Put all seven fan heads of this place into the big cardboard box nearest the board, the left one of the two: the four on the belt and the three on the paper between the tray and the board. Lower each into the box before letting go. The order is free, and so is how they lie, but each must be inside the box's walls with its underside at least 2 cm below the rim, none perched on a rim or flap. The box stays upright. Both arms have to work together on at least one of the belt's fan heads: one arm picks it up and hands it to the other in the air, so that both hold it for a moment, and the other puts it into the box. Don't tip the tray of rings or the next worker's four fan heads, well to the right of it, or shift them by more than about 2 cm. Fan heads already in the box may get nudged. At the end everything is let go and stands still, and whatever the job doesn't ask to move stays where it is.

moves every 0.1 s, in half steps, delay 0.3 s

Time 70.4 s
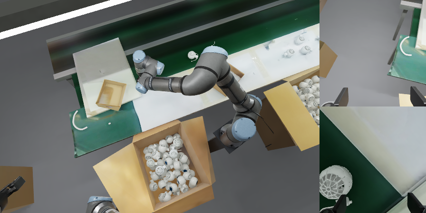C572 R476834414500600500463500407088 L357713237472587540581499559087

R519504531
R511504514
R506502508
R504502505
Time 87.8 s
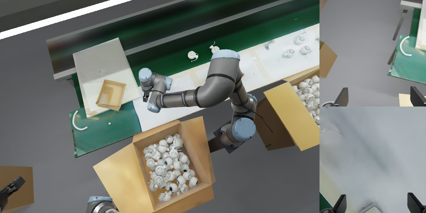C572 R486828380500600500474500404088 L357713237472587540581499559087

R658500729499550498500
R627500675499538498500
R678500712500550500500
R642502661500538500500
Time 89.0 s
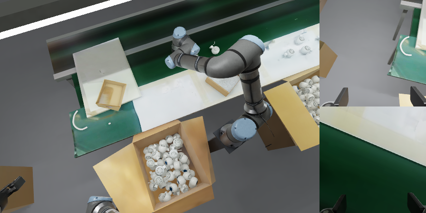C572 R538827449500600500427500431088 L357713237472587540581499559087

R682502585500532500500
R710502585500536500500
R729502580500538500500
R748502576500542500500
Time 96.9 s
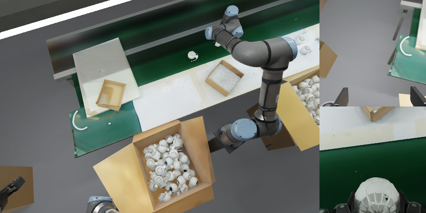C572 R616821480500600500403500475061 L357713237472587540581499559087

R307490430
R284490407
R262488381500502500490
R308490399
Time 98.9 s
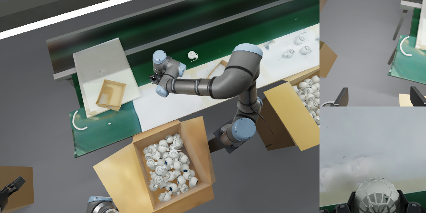C572 R504816393500600500402500479061 L357713237472587540581499559087

R467498227500502500490
R478498276
R494498246
R514500234500504500490
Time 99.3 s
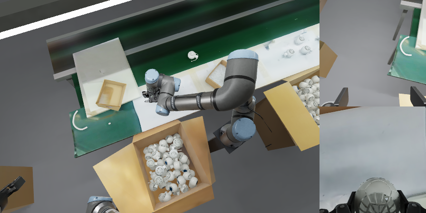C572 R495815365500600500402500480061 L357713237472587540581499559087

R518500288
R534502273
R553504272
R570504261
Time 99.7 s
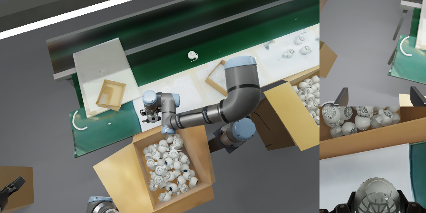C572 R493815334500600500402500481061 L357713237472587540581499559087

R588506261500502500490
R600506277
R603506302
R602506330500504500490
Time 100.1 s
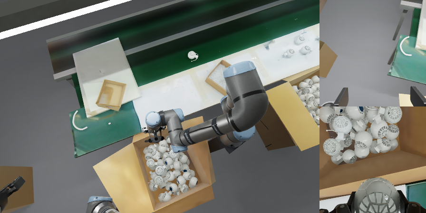C572 R498815306500600500402500482061 L357713237472587540581499559087

R597506359
R584506386
R570506414
R553504440
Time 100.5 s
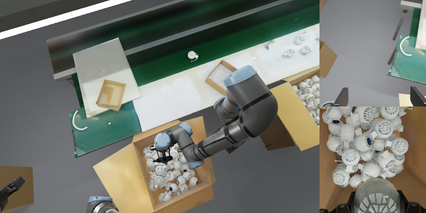C572 R510816281500600501402500483061 L357713237472587540581499559087

R533504465
R520502480
R510502490
R505502496
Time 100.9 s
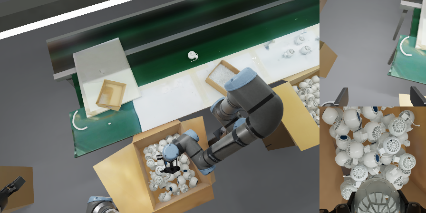C572 R518816269500600501401500484061 L357713237472587540581499559087

hold
hold
hold
R498510494
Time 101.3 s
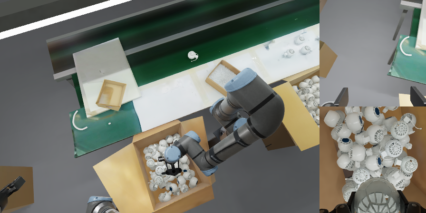C572 R520816268500600500401500484061 L357713237472587540581499559087

R494538479
R490578460
R487624440
R490666427
R498698421
R512712426
R523710438
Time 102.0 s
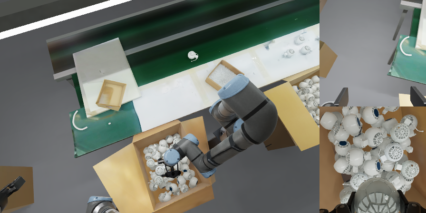C572 R519824263500600500401500484061 L357713237472587540581499559087

R531688451
R529646468
R521598482
R513558490
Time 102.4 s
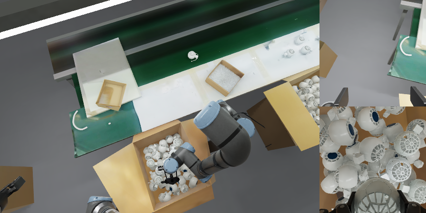C572 R520849254500600500401500484061 L357713237472587540581499559087

R506530495
R503514498
R502506499
hold
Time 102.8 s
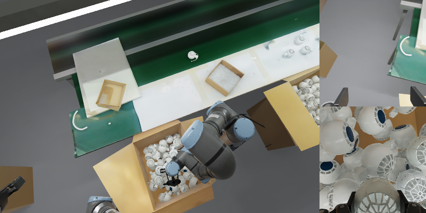C572 R523862251500600500401500484061 L357713237472587540581499559087

hold
R498496501
R498494501
R498496501
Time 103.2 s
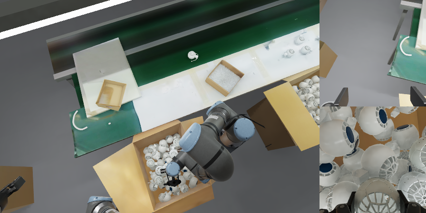C572 R523864251500600500401500484061 L357713237472587540581499559087

R498496501
hold
hold
hold
hold
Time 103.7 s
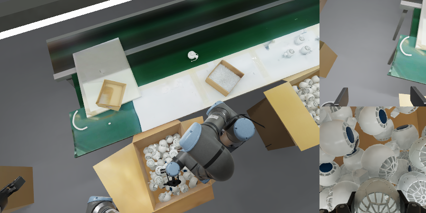C572 R523864251500600501401500484061 L357713237472587540581499559087

hold
R500500500500500500527
R500498500500500500527
R500498500500500500527
R500498500500500500527
R500498500500500500526
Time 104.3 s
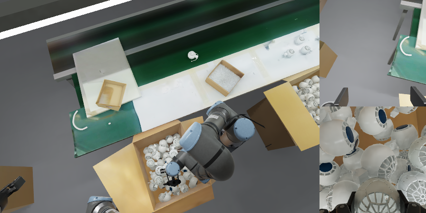C572 R523864251500600500401500484061 L357713237472587540581499559087

R500500500500500500511
hold
hold
hold
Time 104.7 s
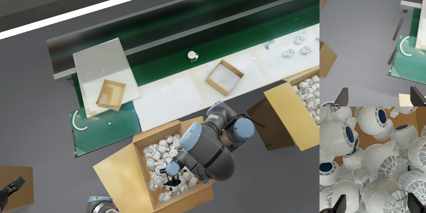C572 R523864251500600500401500484088 L357713237472587540581499559087

R494482505
R478438521
R461380545
R453330571
R455310587
R465330584
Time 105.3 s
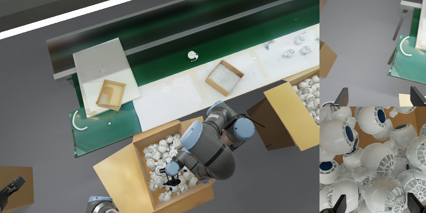C572 R522861252500600500401500484088 L357713237472587540581499559087

R481378564
R491424542
R497460522
R498482511
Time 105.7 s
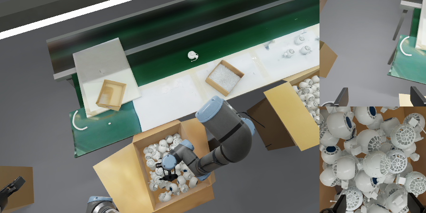C572 R516841261500600500401500484088 L357713237472587540581499559087

R499492506
R500496503
hold
hold
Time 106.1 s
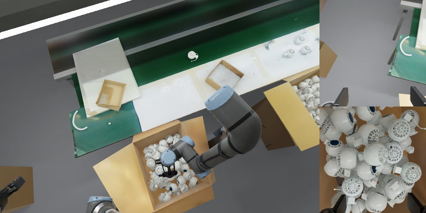C572 R516834265500600500401500484088 L357713237472587540581499559087

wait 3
R495502504500502500500
R485502516500508500500
R466502538500516500500
R444502565500528500500
R424502598500538500500
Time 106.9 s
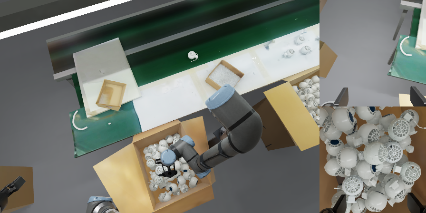C572 R515833265500600500401500484088 L357713237472587540581499559087

R406502634500550500500
R392502672500562500500
R386502711500572500500
R386502751500580500500
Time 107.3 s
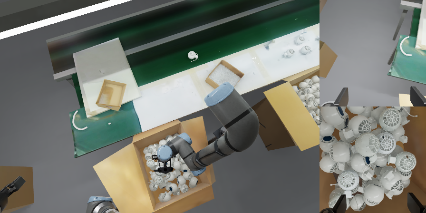C572 R510833272500600500400500494088 L357713237472587540581499559087

R414502705500564500500
R426502737500568500500
R439502771500574500500
R458502723500560500500
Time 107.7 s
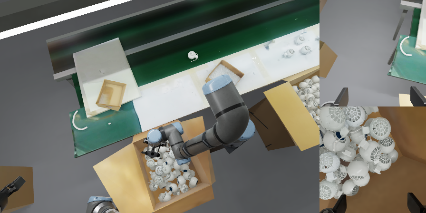C572 R496833295500600500402500522088 L357713237472587540581499559087

R470502766500570500500
R495504805500578500500
R501504750500562500500
R528504792500572500500
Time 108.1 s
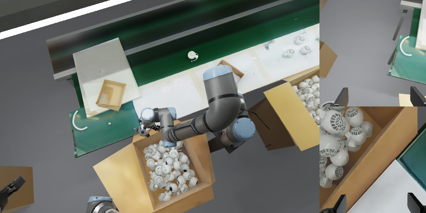C572 R488834324500600500412500548088 L357713237472587540581499559087

R528504717499552498500
R556504763499564498500
R548504699499548498500
R582504751500562500500
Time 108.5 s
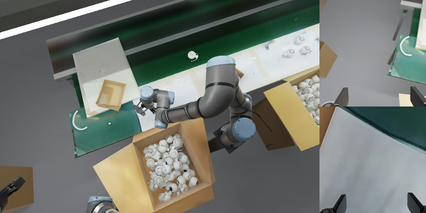C572 R488834357500600500430500571088 L357713237472587540581499559087

R569504691500548500500
R606504740500560500500
R587504685500546500500
R628504726500558500500
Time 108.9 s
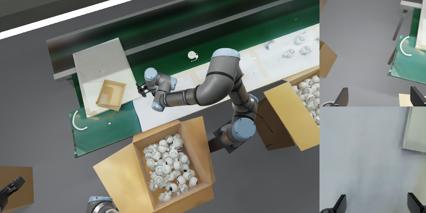C572 R494834385500600500448500585088 L357713237472587540581499559087

R603504673500544500500
R645504709500556500500
R685506731500564500500
R658504689500552500500
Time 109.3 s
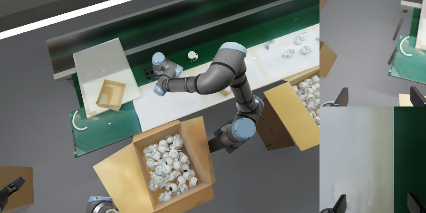C572 R506834410500600500468500595088 L357713237472587540581499559087

R688506699500558500500
R707506692500558500500
R668504649500546500500
R683504645500548500500
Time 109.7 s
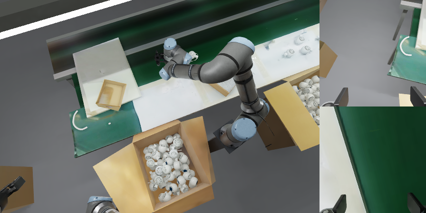C572 R524835435500600500491500600088 L357713237472587540581499559087

R684504631500546500500
R682506621500544500500
R666506603500540500500
R629504575500530500500
